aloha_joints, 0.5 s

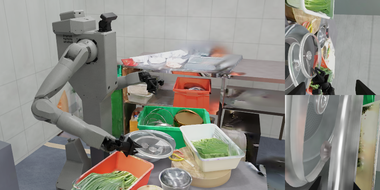R joints 19 -54 10 92 52 36 -4, 472 -350 131, 60 69 -40, 34 23 91, 25. L joints -21 10 6 -132 121 42 -43, 430 124 348, 65 -72 -26, 17 -20 97, 55. Torso joints -151. Base. Camera 970 -1719 1010, -31 89 -34, 94 33 0
[-0.369, 0.181, 0.097, -2.302, 2.120, 0.732, -0.751, 0.61, 0.326, -0.938, 0.172, 1.612, 0.911, 0.629, -0.065, 0.28, -0.151, 0.000, 0.000, 0.000]

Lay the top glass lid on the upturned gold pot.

[-0.369, 0.181, 0.097, -2.302, 2.120, 0.732, -0.751, 0.61, 0.325, -0.954, 0.170, 1.616, 0.900, 0.617, -0.071, 0.00, -0.151, 0.000, 0.000, 0.000]
